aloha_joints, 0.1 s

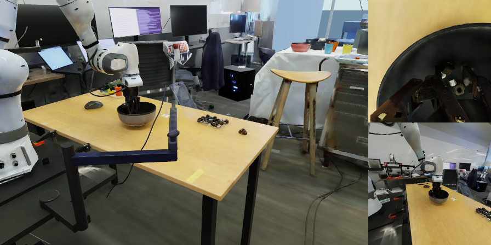R joints 10 19 -16 -137 11 154 56, 496 -63 31, -1 0 -100, 95 32 -1, 32. Camera -316 -940 501, 75 53 -39, 58 -81 0
[0.178, 0.327, -0.282, -2.383, 0.191, 2.692, 0.984, 0.39]

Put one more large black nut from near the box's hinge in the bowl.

[0.211, 0.213, -0.327, -2.393, 0.118, 2.592, 1.037, 0.39]
